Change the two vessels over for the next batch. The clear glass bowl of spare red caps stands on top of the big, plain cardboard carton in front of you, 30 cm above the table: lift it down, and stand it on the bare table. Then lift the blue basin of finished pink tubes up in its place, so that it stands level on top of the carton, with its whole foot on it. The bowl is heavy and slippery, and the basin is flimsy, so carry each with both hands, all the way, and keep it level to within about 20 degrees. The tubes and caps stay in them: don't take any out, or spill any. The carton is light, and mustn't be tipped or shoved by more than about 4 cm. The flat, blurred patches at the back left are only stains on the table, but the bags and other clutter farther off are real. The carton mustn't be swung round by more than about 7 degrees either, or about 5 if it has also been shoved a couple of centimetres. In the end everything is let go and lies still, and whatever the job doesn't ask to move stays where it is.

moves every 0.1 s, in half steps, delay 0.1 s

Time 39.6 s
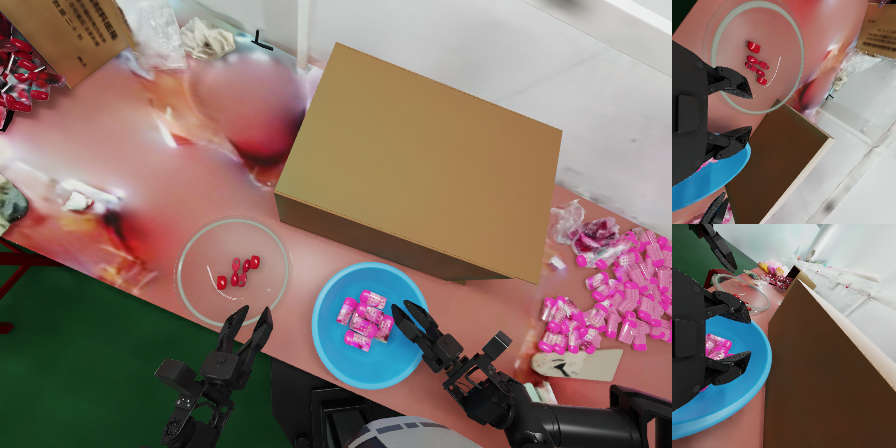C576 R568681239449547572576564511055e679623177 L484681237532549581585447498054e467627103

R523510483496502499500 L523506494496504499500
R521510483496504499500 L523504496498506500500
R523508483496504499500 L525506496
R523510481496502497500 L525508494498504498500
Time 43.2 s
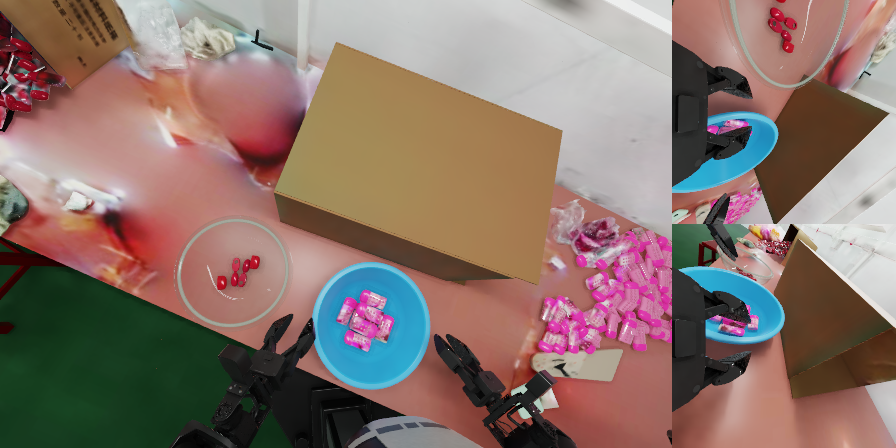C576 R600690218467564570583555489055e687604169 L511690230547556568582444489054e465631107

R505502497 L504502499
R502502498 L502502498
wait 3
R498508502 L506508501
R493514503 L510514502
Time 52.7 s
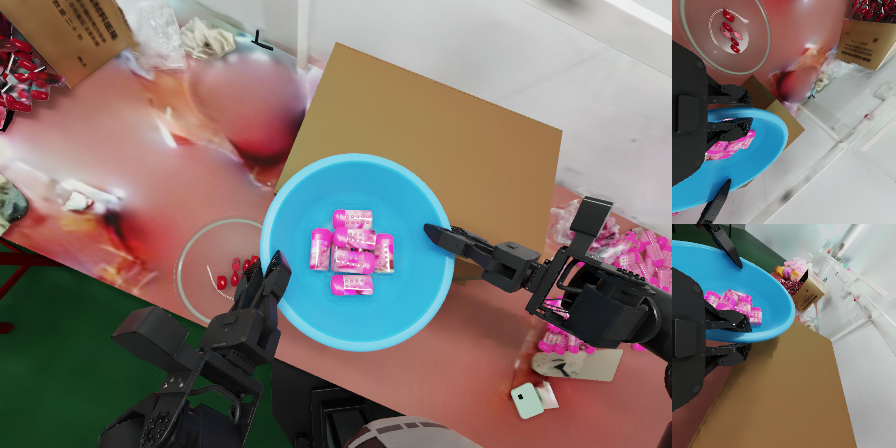C576 R564624277444564552581555519017e674606208 L496622263521556580580443519018e425601150

R518496525 L519500523
R518496527 L519500523
R518496527 L519500523
R512496516 L514502514
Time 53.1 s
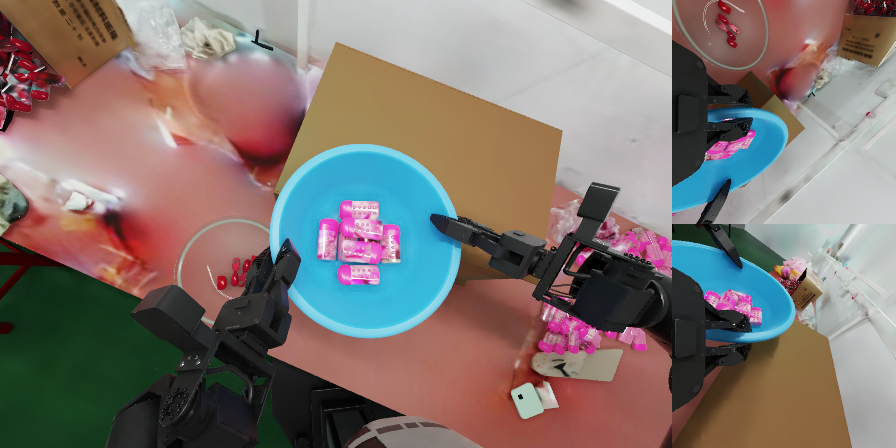C576 R568623282444564552581555519017e675605207 L500622268521556580580443519018e423596157

R512496516 L512502514
R515496521 L515500521
R516496525 L516500525
R516496525 L516502525
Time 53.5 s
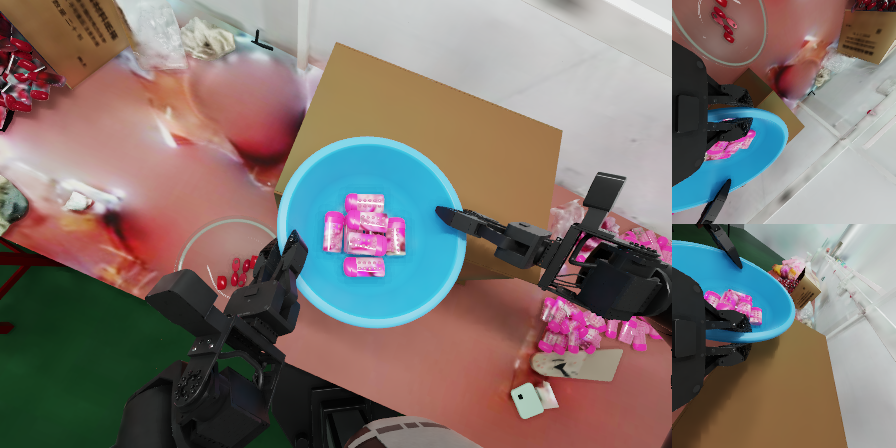C576 R570623285444564553581555518017e675605207 L502622271521556580580444518018e423592163

R513496518 L513502518
R511498518502502500490 L511502520500502500490
R513498520 L512502524
R515498521500504500490 L514502527498504500490
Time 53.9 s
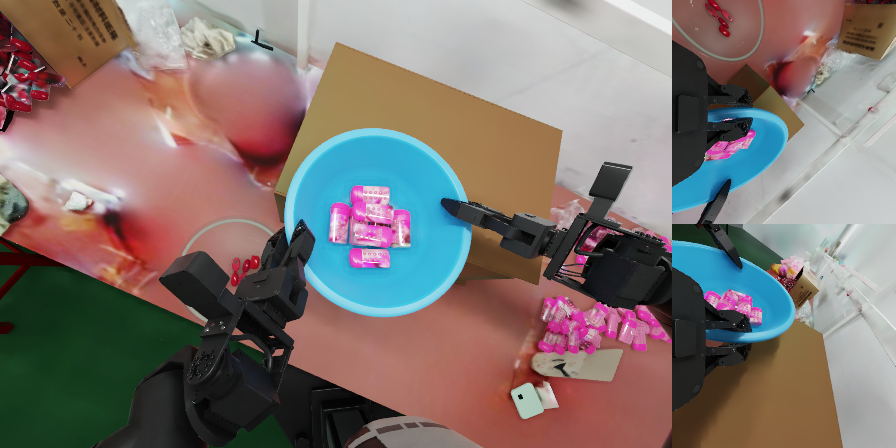C576 R573623289445564553581555518017e675604207 L505622275522556580581444517018e423587169

R515496521 L514502525
R508496513 L508500515
R508498515 L510500516
R513498518500502500490 L513502522500502500490
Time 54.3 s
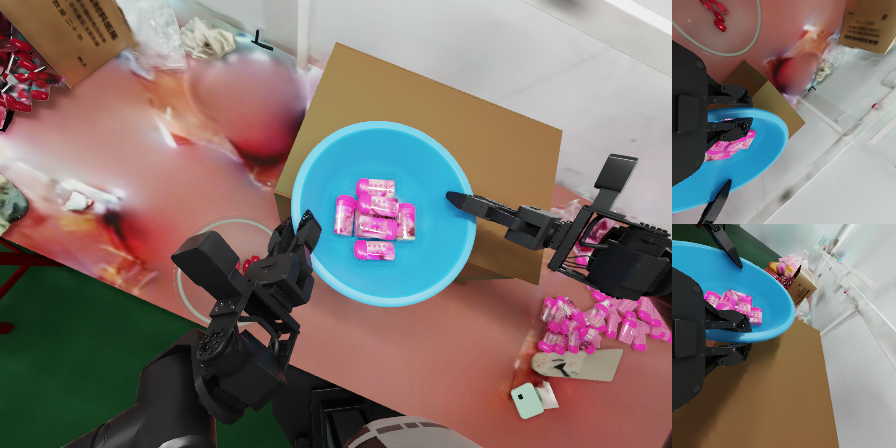C576 R575623292446564554582555517017e675604208 L507622279523556579581444516018e425583175

R515498521 L514502527
R515498523502504500490e495508503 L514500525500502500490
R515498523e495508505 L514500525
R513498518 L513502522500502498490
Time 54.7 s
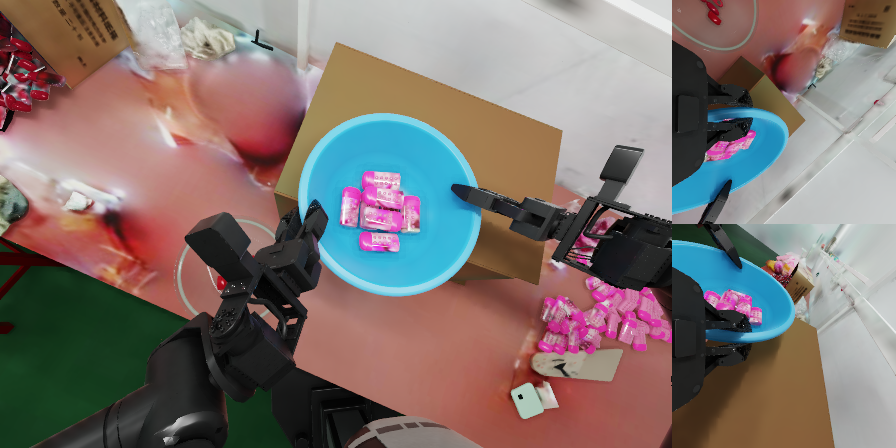C576 R579623296447564555582555515017e674604208 L511622285524556579582444515018e427579181

R513498518 L515500523
R515496519500502502490 L514500525500502500490e514474527
R517496521 L516498525e514472529
R517496521500502500490 L516498525500502500490
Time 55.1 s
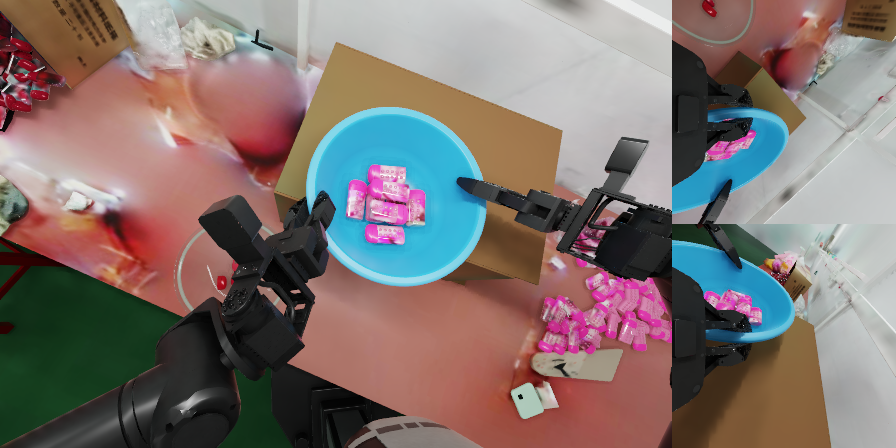C576 R582624300447564555582555514017e674604209 L514622289525556579582444514018e429576187

R517496521 L516498525
R517496519500504500490 L516500525
R517498519 L516500525500502500490
R515498519 L516500525
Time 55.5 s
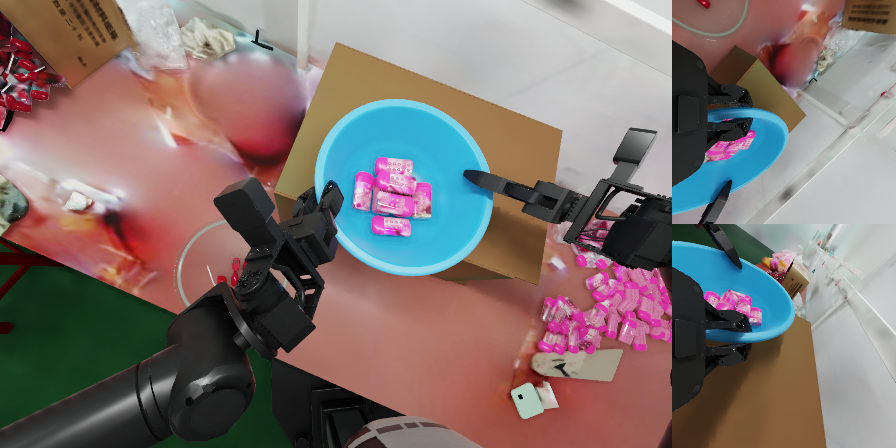C576 R585623303448564556582555513017e674604209 L517622293526556578582444513018e432572192

R517498521502502500490 L516498525
R517498519 L517500523500502498490
R517498519500502500490 L519500523
R517498519 L518500525500502500490
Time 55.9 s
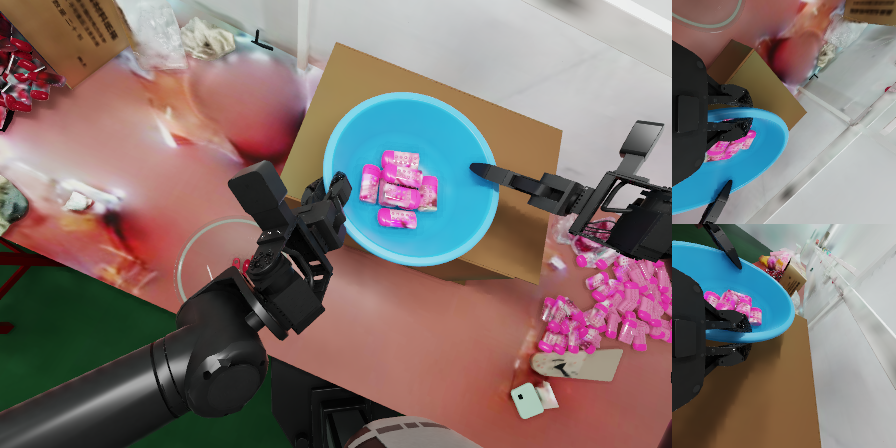C576 R590623307449564557583555512017e673603210 L521622298528556578582444511018e435570197

R519498519500504500490 L518498525
R517498519 L516498525500502498490
R517498519 L518500525
R517498519 L517498523
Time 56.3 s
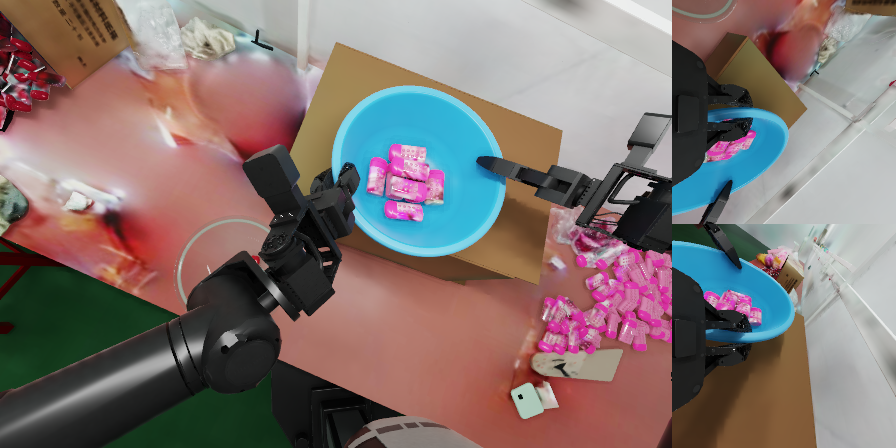C576 R594623311450564558583555511017e673603211 L525622303529556577582444510018e439568202

R517500519500502500490 L517498523500502500490
R517502519500504500490 L516500525
R519502517 L518502525
R519502517 L519502523500502498490
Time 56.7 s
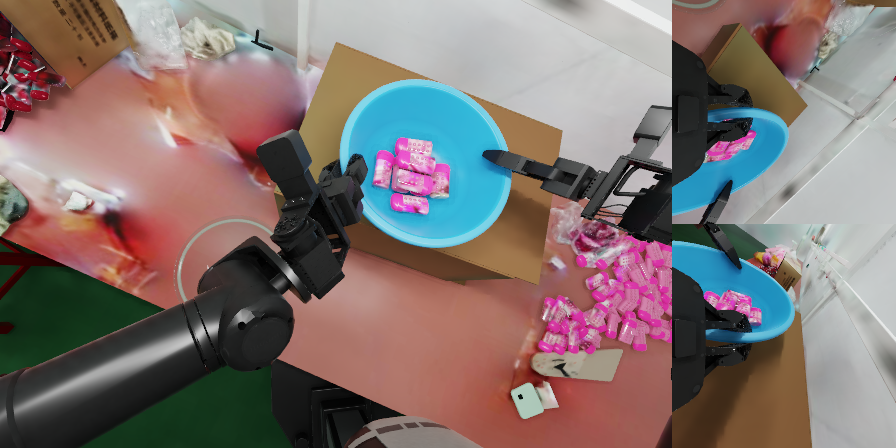C576 R597624314451565558583555509017e672602211 L529623307530557577582444509018e442567206

R517502519502502500490 L518502525
R517502519 L516502525
R518502515500502500490 L517502523500502500490
R516502515 L515500521
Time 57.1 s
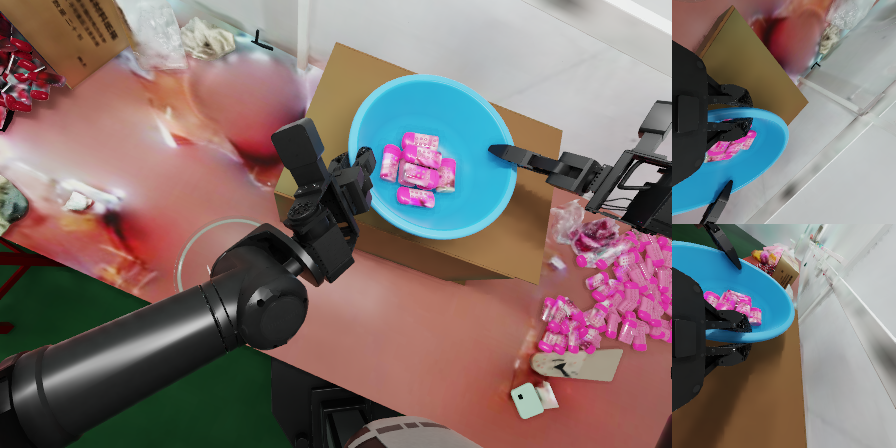C576 R601624317451564559583555509017e672602212 L532623311531557576582444508018e445567210

R508500511 L508500515
R507506509500502500490 L506506511
R507510507 L506510511
R507514507 L508512511
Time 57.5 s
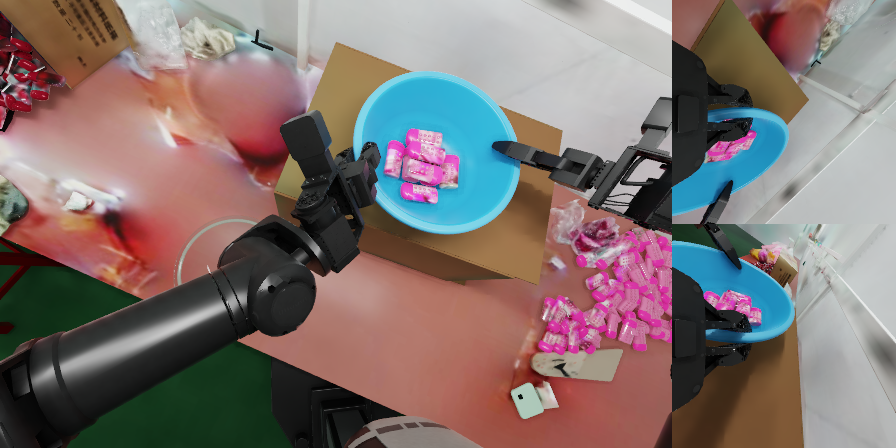C576 R603625319452564560583555508017e672602213 L534625314531557576583444507018e448567212

R507512507 L506510511
R505510505 L504510511500502498490e503514509
R503510505 L504508511e501516506
R503510505 L503508509
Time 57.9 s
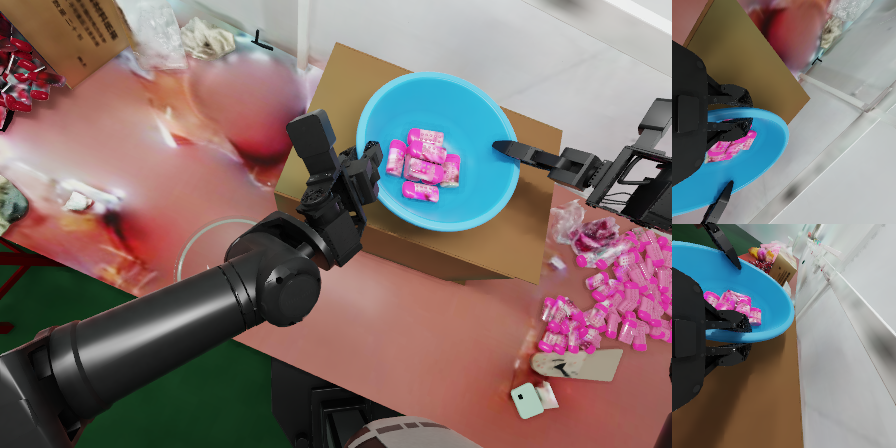C576 R605627321452564560583555508017e672602212 L536627316532556576583444506018e449568214

R503510505500502500490 L503506507
R504510503 L503506507
R504508503 L503504509
R503506505e495510503 L503504509
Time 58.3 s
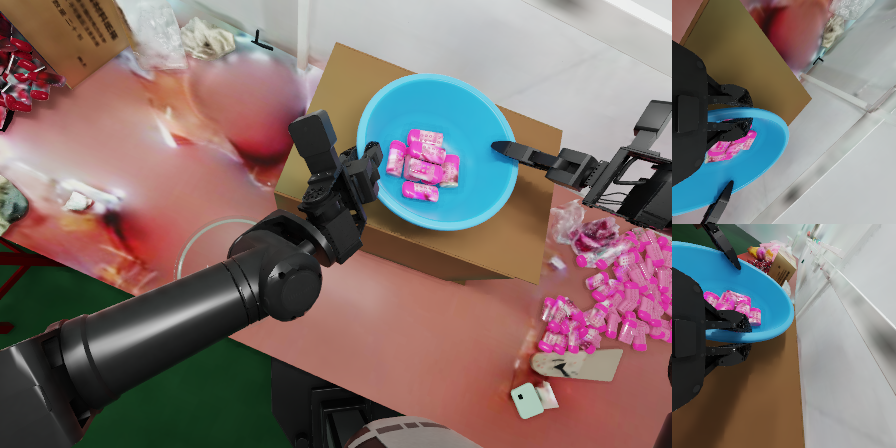C576 R606629321453564561583555507017e672603212 L537629316533557576583444506018e450569215

R502504502e495510503 L501500506
R500508502 L499504504
R498510500 L499506504
R498510500 L497508504
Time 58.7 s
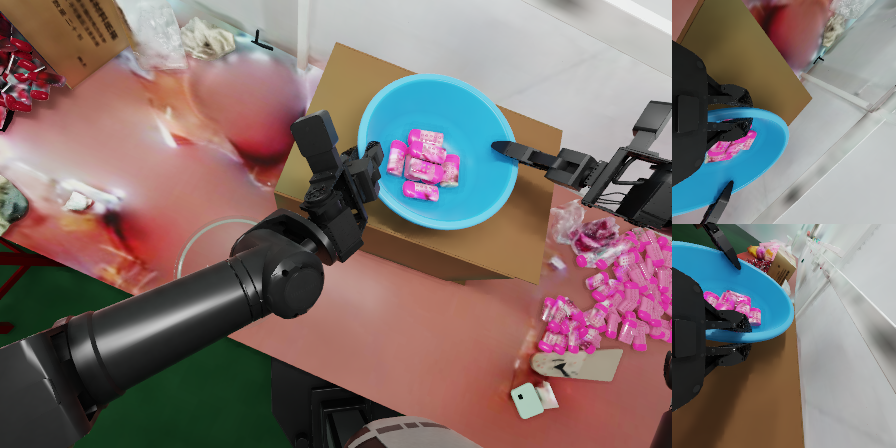C576 R606630322453564561583555507017e671604212 L537630317532557576583444506018e451570216

R498510500 L497506504
R500510502 L499506504
R500510500 L499506504
R498508500 L499504504
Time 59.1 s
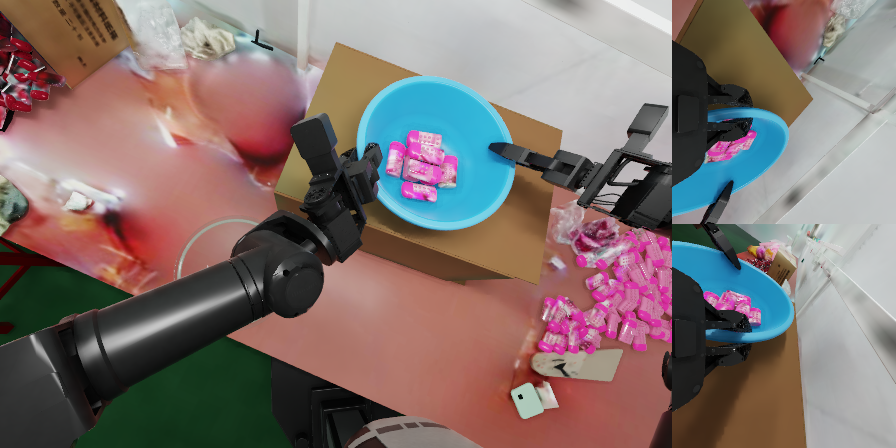C576 R606631322453564561583555507017e671605212 L537631317532556576583444506018e451571216

R498508500 L498504502
R498506500 L498504502
R498506498 L498504502
R498506498 L498504502
R498506498 L498504502
R498506500 L498504502
R498506498 L498504500
R498506498 L498504500
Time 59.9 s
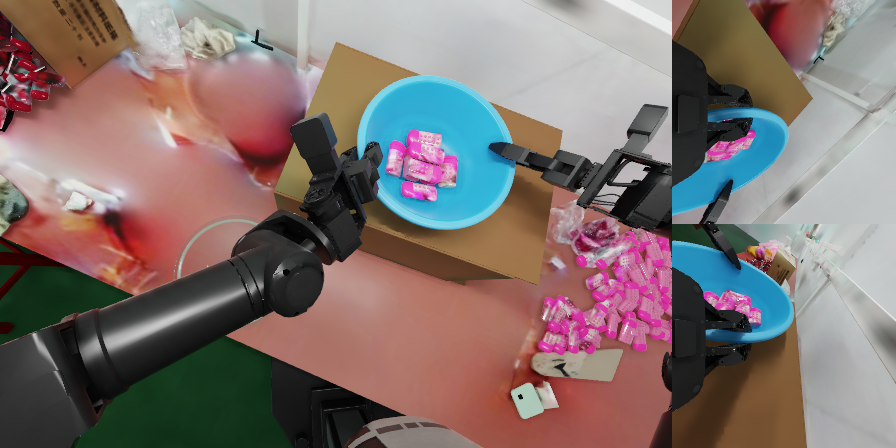C576 R606631322453563561583555507017e671605212 L537631317533556576582443506018e451571216

R498506500 L498504500
R498504500 L498504500
R498504500 L498504500
R498504498 L498504500
R498506498 L498504500
R498504500 L500504500
R498504500 L500504500
R498504500 L498504500
R498506498 L498504500
R498506498
R500504500
R498504500
R498504500
R498504498
R498504498
R500504500
R500504500
R498504498498500500540 L498504500498500500538
R498504498498500500540 L498504500500500500538
R498504500500500500534 L500502498500500500532
R498502500500500502515 L502498498500500500514
L504496499
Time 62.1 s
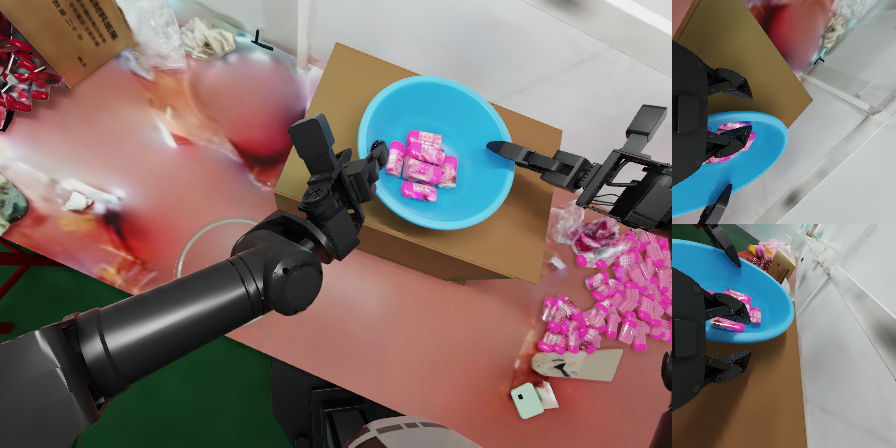C576 R606632322453564561583555507054e671605212 L536632318532556576582444507054e451571216

L504496499
L504496499
L504496499
R505488497 L497484493
R513474494 L489472490
R536446492500500498538 L471444481502502500538
